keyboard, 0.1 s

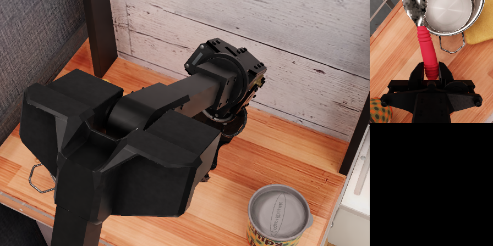R -4 588 358, -38 91 -13, -24 4 97, 23. Camera 620, 0 82 57, 100 0 0

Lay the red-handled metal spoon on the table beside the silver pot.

> x22
